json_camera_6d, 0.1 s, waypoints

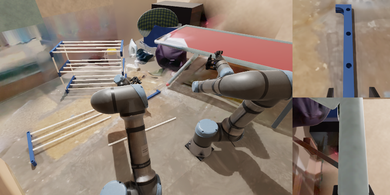R 517 -312 1139, 13 -60 79, 0 -80 -60, 34. L -55 -23 1332, 45 35 82, 68 46 -57, 45. Camera 926, -1 -77 -63
{"right": {"position": [0.517, -0.312, 1.139], "rotation": [-0.992, -0.077, 0.104, -0.002, -0.797, -0.605], "gripper": 0.034}, "left": {"position": [-0.055, -0.023, 1.332], "rotation": [0.575, -0.818, 0.030, 0.680, 0.457, -0.573], "gripper": 0.045}}

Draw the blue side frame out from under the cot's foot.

{"right": {"position": [0.513, -0.300, 1.138], "rotation": [-0.991, -0.078, 0.108, -0.005, -0.787, -0.617], "gripper": 0.000}, "left": {"position": [-0.117, -0.019, 1.254], "rotation": [0.494, -0.858, 0.143, 0.785, 0.369, -0.498], "gripper": 0.045}}
